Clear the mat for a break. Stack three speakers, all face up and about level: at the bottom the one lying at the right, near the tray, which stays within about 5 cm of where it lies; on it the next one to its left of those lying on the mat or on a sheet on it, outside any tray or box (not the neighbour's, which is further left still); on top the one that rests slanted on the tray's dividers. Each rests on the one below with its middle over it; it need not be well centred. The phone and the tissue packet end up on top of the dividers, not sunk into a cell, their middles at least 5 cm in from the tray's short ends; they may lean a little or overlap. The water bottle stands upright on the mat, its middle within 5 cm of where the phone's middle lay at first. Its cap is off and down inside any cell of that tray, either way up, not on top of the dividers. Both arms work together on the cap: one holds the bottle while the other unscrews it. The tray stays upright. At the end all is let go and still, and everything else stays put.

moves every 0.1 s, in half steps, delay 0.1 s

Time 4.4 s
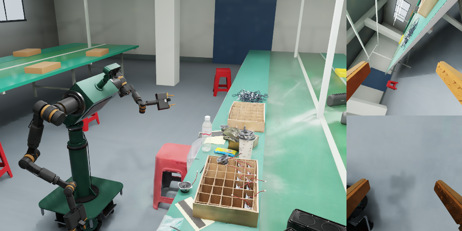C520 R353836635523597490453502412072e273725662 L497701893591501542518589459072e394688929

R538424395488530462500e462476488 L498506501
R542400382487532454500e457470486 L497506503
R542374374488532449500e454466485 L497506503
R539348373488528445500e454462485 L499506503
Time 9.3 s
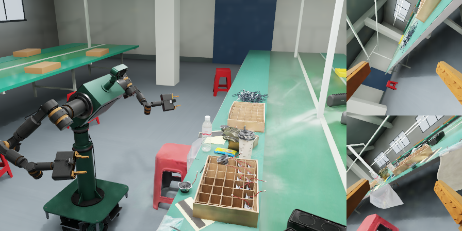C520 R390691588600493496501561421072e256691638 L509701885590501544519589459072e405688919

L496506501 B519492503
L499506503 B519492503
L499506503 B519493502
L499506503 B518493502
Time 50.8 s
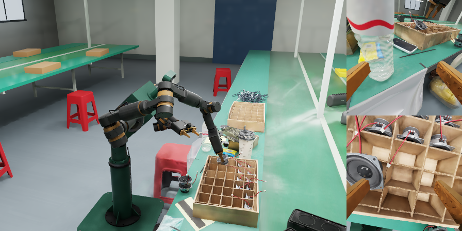C520 R560695616536593493493495400072e488593568 L529703703561522424424490436072e481732822

R501508564497498497500e520502551
R502506551e516504541
R501506537500498498500e511502528
R498504519e506502515
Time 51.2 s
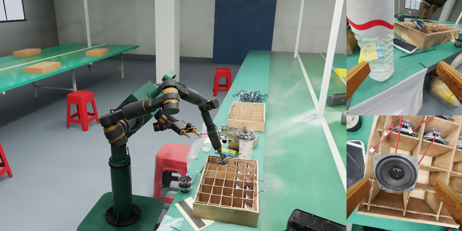C520 R561696627538592492494494400072e492593577 L529703703561522424424490436072e481732822

R498502507e501500506
hold
hold
hold
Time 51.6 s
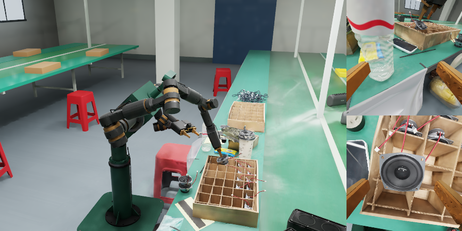C520 R560696628539592492494494400072e493593580 L529703703561522424424490436072e481732822

hold
R502510500494500493500
R504522501489502488500
R502526501487502489500
R506524501492500494500
R510524498
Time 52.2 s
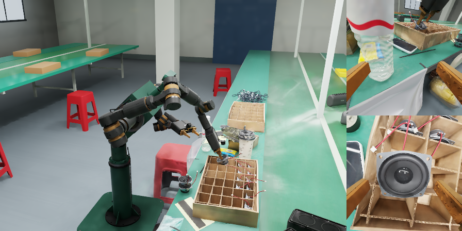C520 R561701629545588486493487401072e494593587 L529703703561522424424490436072e482732821

R512524497
R511524495
R507516496
R502506500500500500495
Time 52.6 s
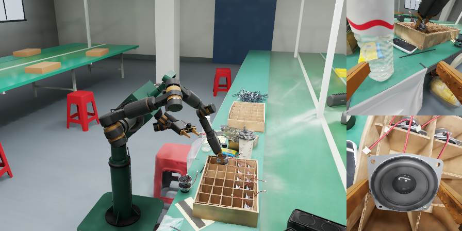C520 R564706627545588485493487401072e495595588 L529703703561522424424490436072e481732821

R500500500500500500495
R500500500500500500489
R500500500500500500489
R500500500500500500489
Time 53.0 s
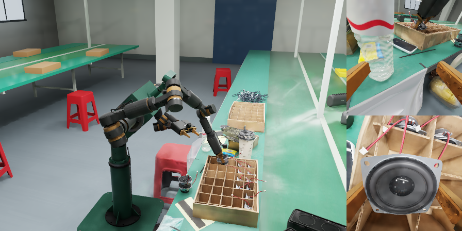C520 R564706627545588485493487401066e496595588 L529703703561522424424490436072e481732821

R500500500500500500495
R500500500500500500495
R500488500500500500495
R500476500500500500505
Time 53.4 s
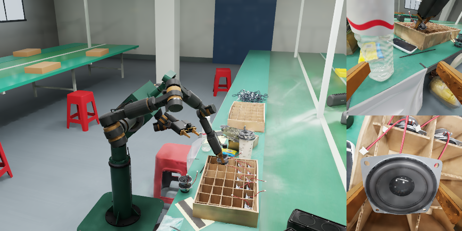C520 R564706627545588485493487401066e495595588 L529703703561522424424490436072e481732821

R500472502
R502472500
R500472500
R500472500
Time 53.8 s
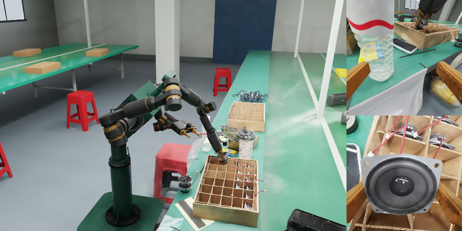C520 R564700628545588485493487401066e494593587 L529703703561522424424490436072e481732821

R502472500
R502478500
R500490500
hold
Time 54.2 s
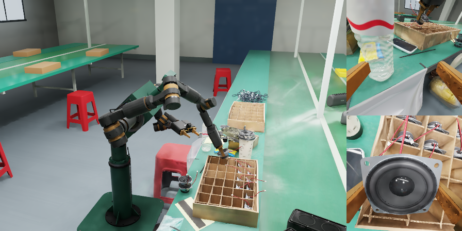C520 R564696628545588485493487401066e492591585 L529703703561522424424490436072e481732822

hold
hold
R491500480500504502500e493494489
R460506427502514510500e474482461
R418510374505528521500e452470429
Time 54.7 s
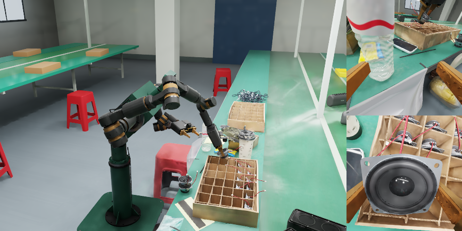C520 R560696622541590485489488401066e488589580 L529703704561522424424490436072e481732822

R379512346509538531500e430464406
R348512353516544533500e411466394
R335510385524546533500e401474394
R342510424528542530500e403486404
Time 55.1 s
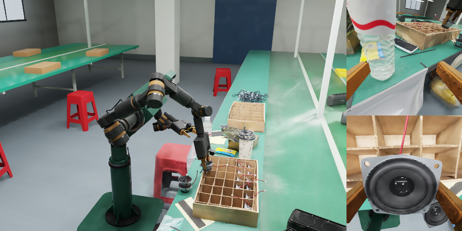C520 R533699595516598486465492407066e476583564 L529703704562522424424490435072e481732822

R376506462526534523500e419494427
R424502485517520512500e449498457
R474498496507506502500e479500482
hold
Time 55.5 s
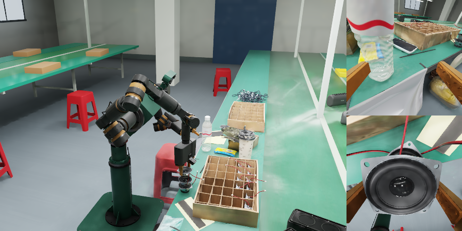C520 R509700586500600499446499416066e460582550 L529703703561522424424490436072e482732821

hold
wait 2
R505510497
R508518492
R506516492
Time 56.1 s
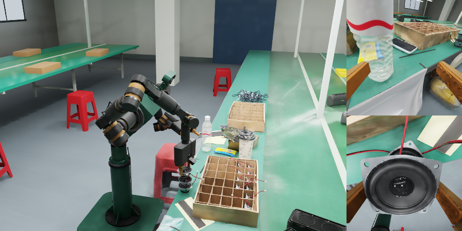C520 R510701586500600500446500416066e460582549 L529703703561522424424490436072e482732821

R503512497
R500512500
R500508500
R500506500
